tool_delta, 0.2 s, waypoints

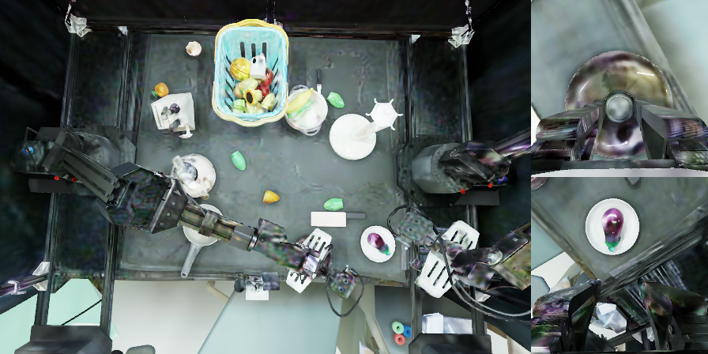R 362 572 -120, 4 99 -10, 64 5 77, 38. L 137 684 -152, 34 91 -22, -52 -1 -86, 26. Camera 717, 1 99 10, 100 -1 0

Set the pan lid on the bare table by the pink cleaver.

R500500500500500500501 L498497499501500499474
